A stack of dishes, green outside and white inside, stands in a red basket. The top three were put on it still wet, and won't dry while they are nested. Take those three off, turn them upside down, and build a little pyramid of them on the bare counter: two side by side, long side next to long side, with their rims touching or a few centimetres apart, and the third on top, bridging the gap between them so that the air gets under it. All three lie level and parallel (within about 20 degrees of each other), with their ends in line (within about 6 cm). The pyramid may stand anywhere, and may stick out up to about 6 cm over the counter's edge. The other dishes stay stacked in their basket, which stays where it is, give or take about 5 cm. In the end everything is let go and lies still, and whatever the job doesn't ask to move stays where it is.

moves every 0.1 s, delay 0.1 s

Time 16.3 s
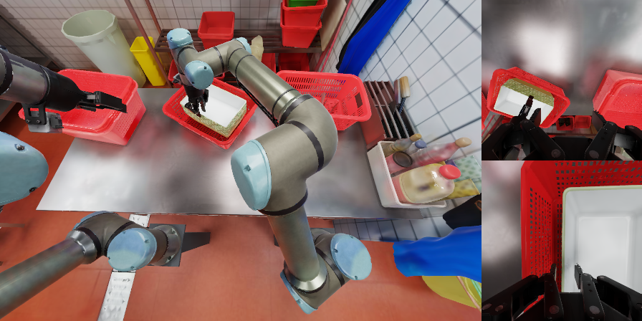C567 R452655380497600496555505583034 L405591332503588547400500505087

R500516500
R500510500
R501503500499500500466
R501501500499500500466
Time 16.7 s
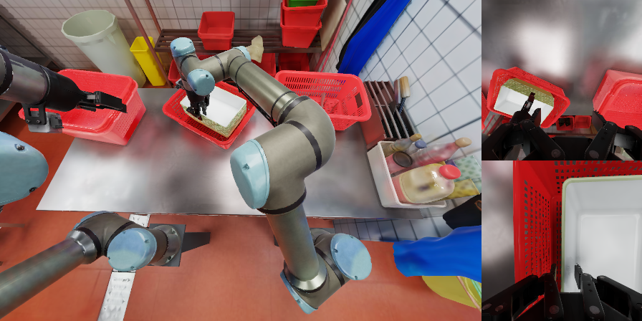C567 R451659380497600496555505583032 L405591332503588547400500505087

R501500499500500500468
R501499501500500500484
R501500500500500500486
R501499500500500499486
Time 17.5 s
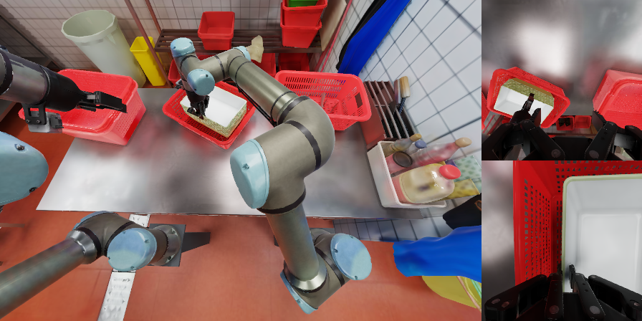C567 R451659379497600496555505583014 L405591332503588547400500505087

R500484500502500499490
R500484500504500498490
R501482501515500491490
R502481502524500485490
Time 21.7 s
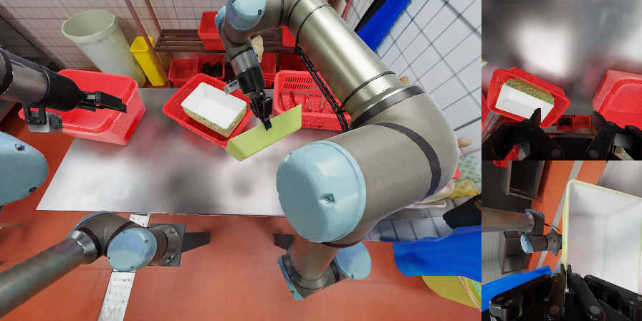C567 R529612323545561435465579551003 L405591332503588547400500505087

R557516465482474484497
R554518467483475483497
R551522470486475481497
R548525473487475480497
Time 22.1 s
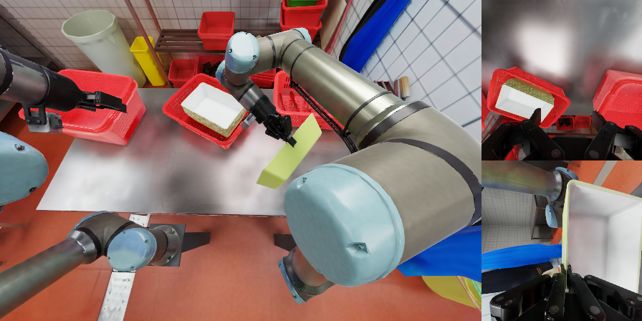C567 R549619310575535444472594521003 L405591332503588547400500505087

R543529476488475479497
R540531479489475478497
R534534483492475478497
R530536485493474477497
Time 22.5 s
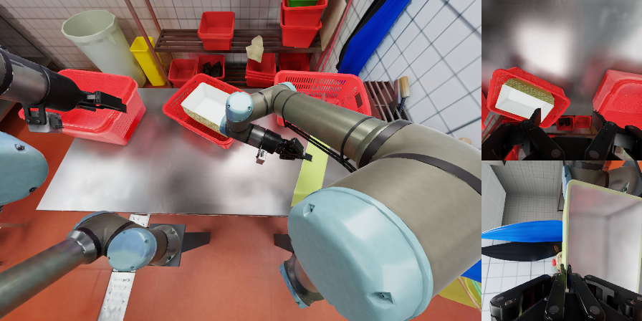C567 R564629302595506469495600503003 L405591332503588547400500505087

R523539489495475477497
R518540492496476477497
R510536496498481482497
R504530497499486486497
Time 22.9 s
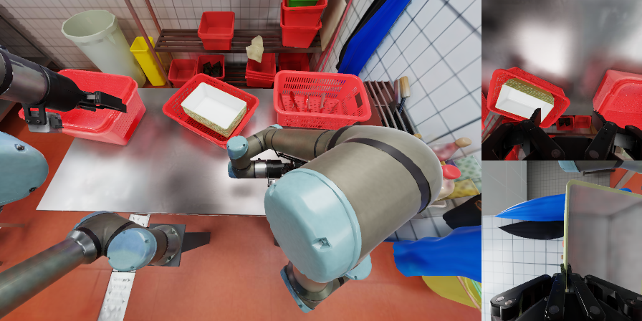C567 R571643299598478498522598500003 L405591332503588547400500505087

R497520498499493493497
R493514498499497497497
R487510498499499501497
R484510498500500503497
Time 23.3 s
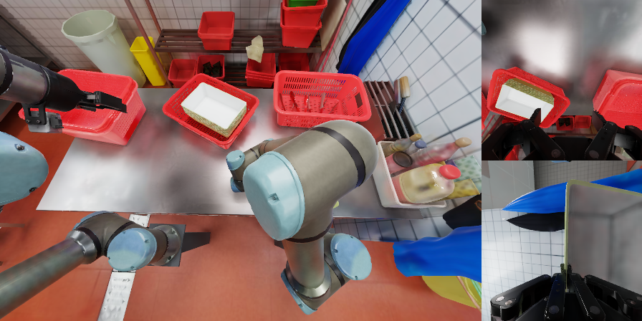C567 R569649299596473504527596501003 L405591332503588547400500505087

R480513498499500506497
R478515498499500508497
R474519498499500510496
R473522498499500510494
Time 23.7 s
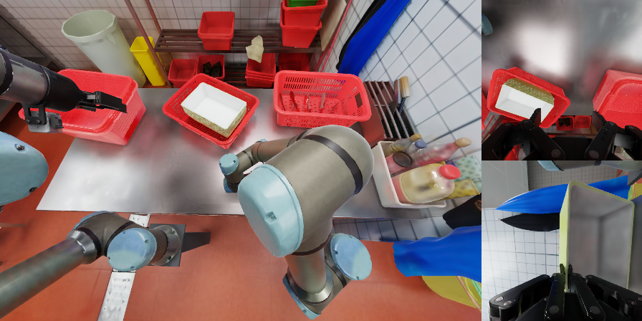C567 R561654298598482505518598501008 L405591332503588547400500505087

R474526498499500511492
R475527498499500512490
R478527498499500512488
R480525498499500511486
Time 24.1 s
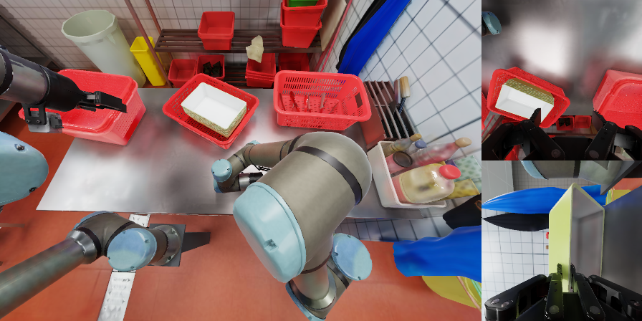C567 R552664298600497504503600500016 L405591332503588547400500505087

R486521499500500508540
R490517499500500507540
R495512499500500506540
R498509498499500505540
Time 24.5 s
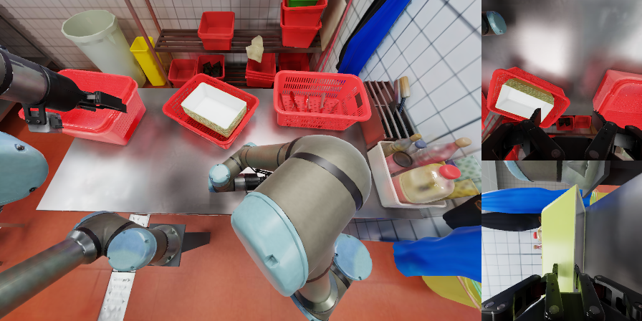C567 R548670298600507505493600500040 L405591332503588547400500505087

R502505498499500505540
R505503499499500505534
R507503499499500508522
R508505500499500511508
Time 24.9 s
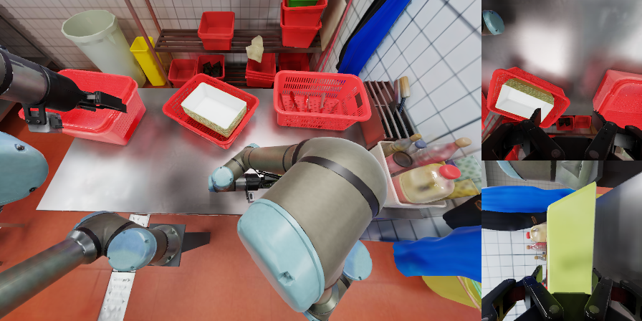C567 R549672298599515505485599500087 L405591332503588547400500505087

R507510499499500515500
R506513499498500518500
R502513499498500516500
R499510499498500513500
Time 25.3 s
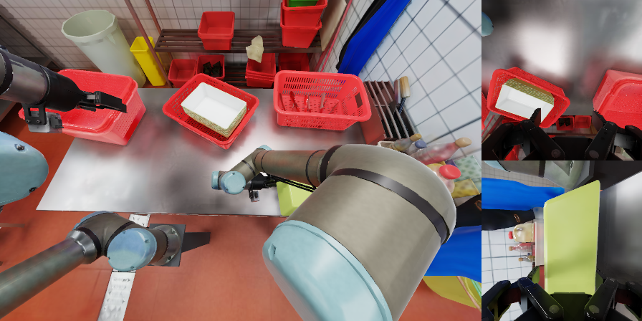C567 R551675298594535505465594498087 L405591332503588547400500505087

R492506498499500506500
R488503497499500503500
R485501498
R487502498
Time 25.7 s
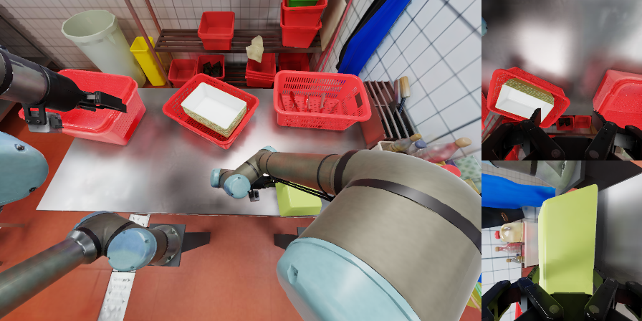C567 R547677298591541504459591498087 L405591332503588547400500505087

R491502498
R495501498
R498501499
hold
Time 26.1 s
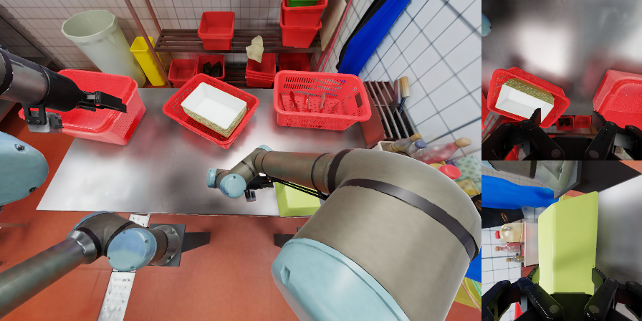C567 R545677298591541504459591498087 L405591332503588547400500505087

hold
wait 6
R499493500
R498486500
R493473503503504502500
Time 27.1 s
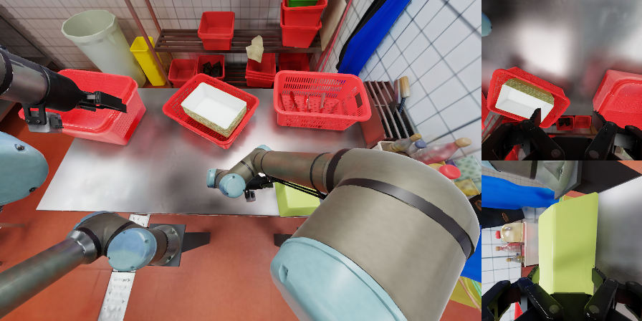C567 R544675297591540504460592497087 L405591332503588547400500505087

R489466505505508503500
R480464514511517506500
R475468519514524508500
R466471529518529511460
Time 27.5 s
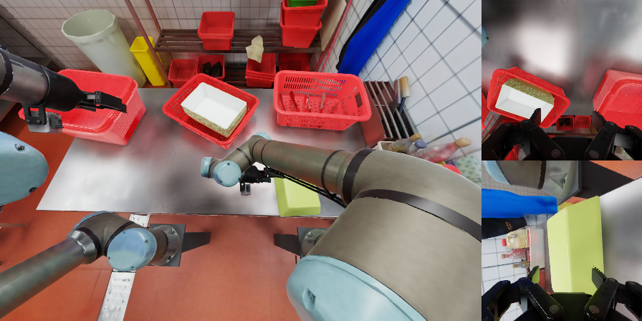C567 R538663302589546493455588515087 L405591332503588547400500505087

R462473532518530511460
R455475538518531511460
R452476540518532511465
R448478545518532511481
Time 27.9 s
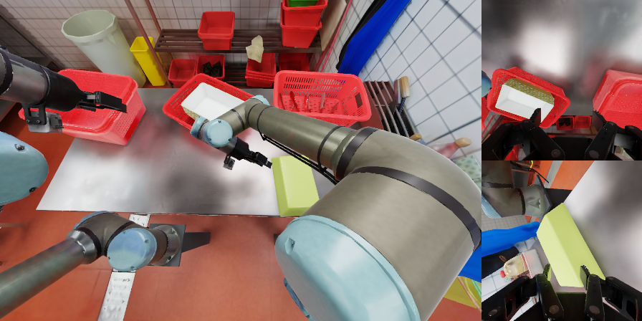C567 R522654315574561473457574552045 L405591332503588547400500505087

R446478547519531511489
R442480550518531511500
R441482551518531511500
R439485553518531511500
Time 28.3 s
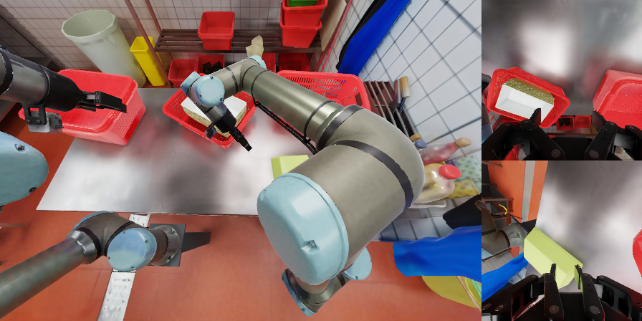C567 R502646333552578464475554581034 L405591332503588547400500505087

R439487553518531510500
R439490554518531511500
R440493554518531511500
R441498553519531511500
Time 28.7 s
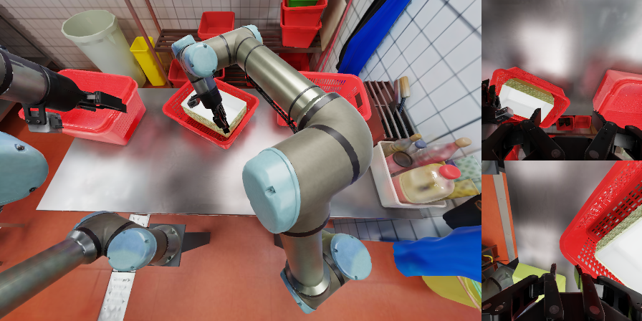C567 R480642352527591469505531595034 L405591332503588547400500505087

R442500552519532511500
R445505549518531511500
R448508547518531511500
R459510537514525509500
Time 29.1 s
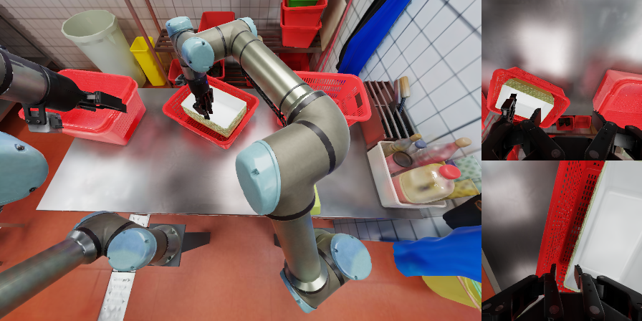C567 R460643371505599485539512591034 L405591332503588547400500505087

R468509529512520507500
R484507515506510503500
R492505507503505501500
R499502501
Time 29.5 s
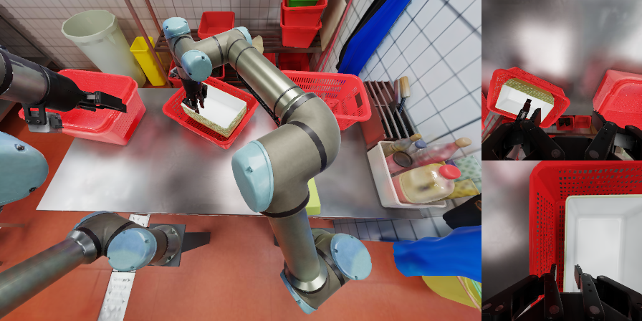C567 R452646378498600495554505584034 L405591332503588547400500505087

hold
hold
hold
hold
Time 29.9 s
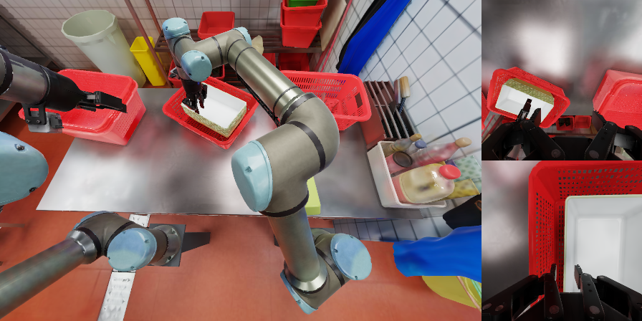C567 R452646379498600495555505584034 L405591332503588547400500505087

R500513502
R500525504
R500534503
R501534502
R502529501
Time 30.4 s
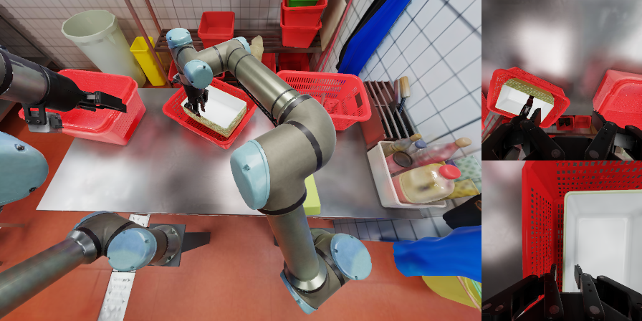C567 R451655379497600496555505584034 L405591332503588547400500505087

R502525501
R502516500
R501510500
R501503501500500500466
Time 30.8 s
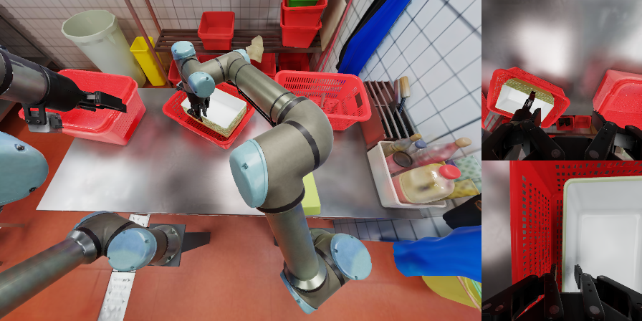C567 R451662379497600495555505584034 L405591332503588547400500505087

R501500501500500500466
R501499501500500500468
R501499501500500500485
R501500501500500500486
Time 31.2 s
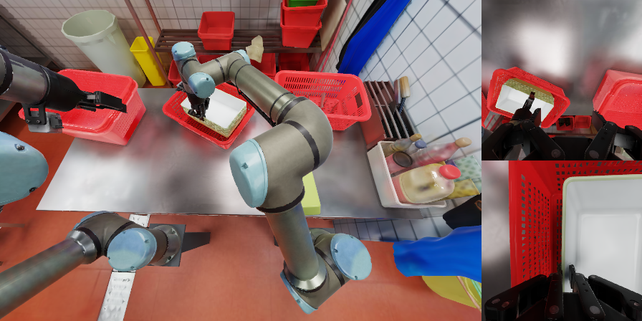C567 R451662379498600495555505584013 L405591332503588547400500505087

R501500500500500500486
R501500500500500500486
R501494500
R501488500
R501484500501500499490
R500483501504500498490
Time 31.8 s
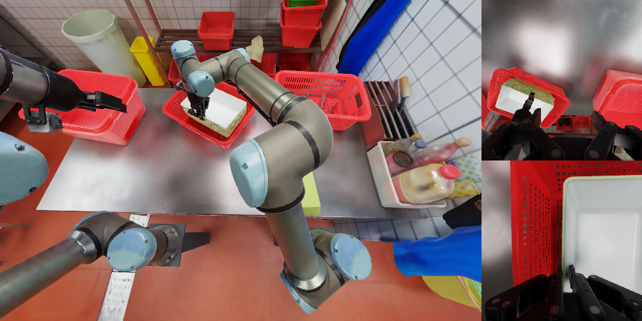C567 R452659379498600495555505584012 L405591332503588547400500505087

R501482502514500491488
R501480503524500485490
R502471502524500485492
R502463502519500489500
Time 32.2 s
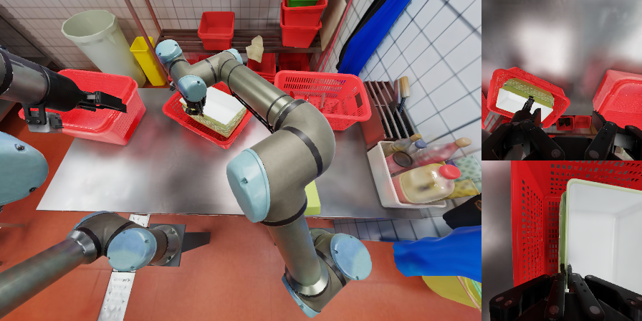C567 R452653380513598517553478582003 L405591332503588547400500505087

R501454501505500498500
R500451500496500503500
R499460499492500506497
R500472499494500505497
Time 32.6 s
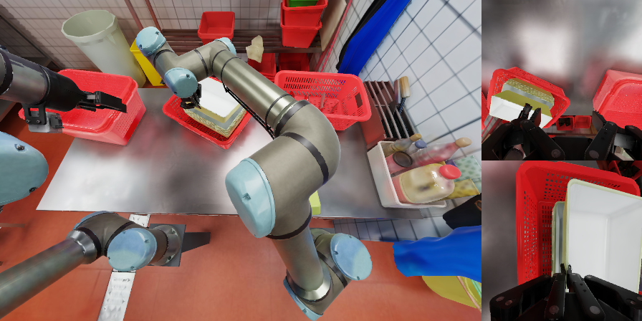C567 R452639380514597519553476581003 L405591332503588547400500505087

R500490499497500503497
R501493501
hold
R501498501
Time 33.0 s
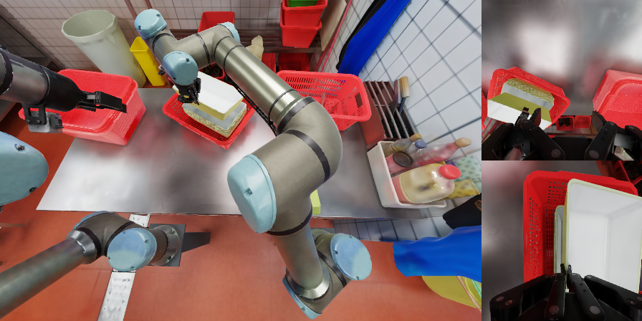C567 R452635380510598515554482582003 L405591332503588547400500505087

R501498501
R501498501
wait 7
R503493494498497501497
R506487489495494502497
R514474475488486505497
R519467467483481507497
R525460458479477508497
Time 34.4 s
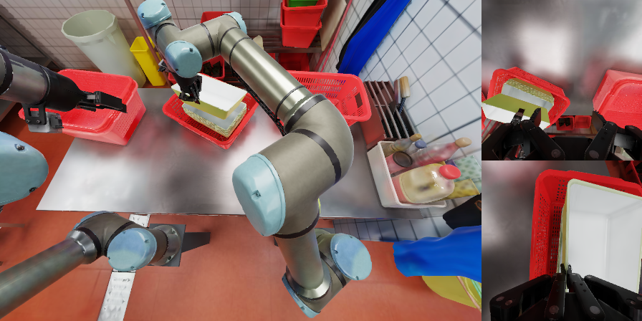C567 R456626373503600504542495591003 L405591332503588547400500505087

R527464455478476507497
R529468453477475506497
R529472453477475505497
R530479453477475502497
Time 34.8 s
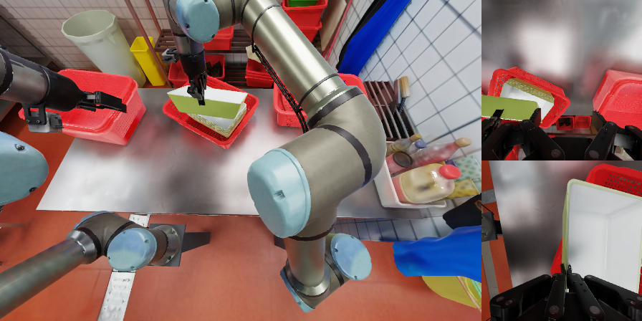C567 R466614356498597476512524596003 L405591332503588547400500505087

R531483453477475500497
R532491454476475497497
R533494454476475496497
R534500455477475493497
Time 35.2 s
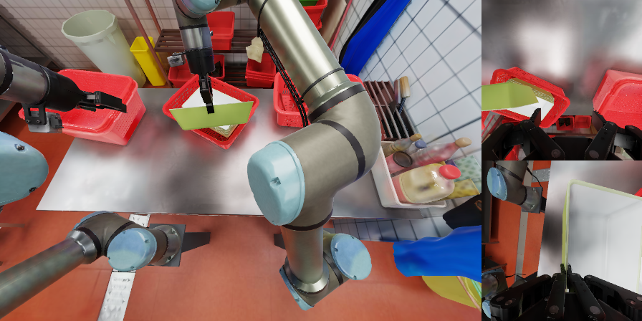C567 R477609339511586450483551584003 L405591332503588547400500505087

R533503455477474492497
R532508458478475490497
R532511459478475489497
R531516461480475487497
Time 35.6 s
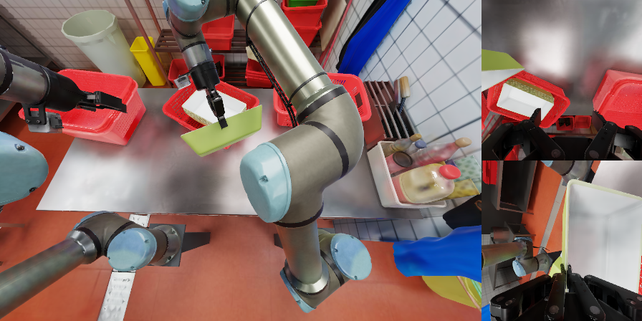C567 R489610323537567436467574559003 L405591332503588547400500505087

R531518462480474485497
R529522465482475483497
R528522467483475482497
R526525471485475481497
